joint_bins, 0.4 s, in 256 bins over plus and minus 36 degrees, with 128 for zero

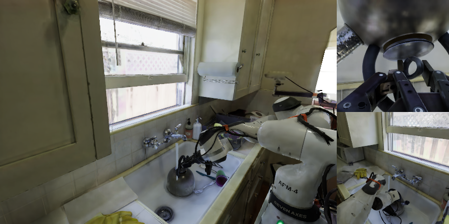R joints -91 83 57 -135 6 200 -98, 554 -118 -9, 72 36 -59, -35 93 13, 32. Camera 0 616 614, 65 -71 -28, -73 -68 1

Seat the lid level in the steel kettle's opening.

130 127 126 130 128 127 129 0
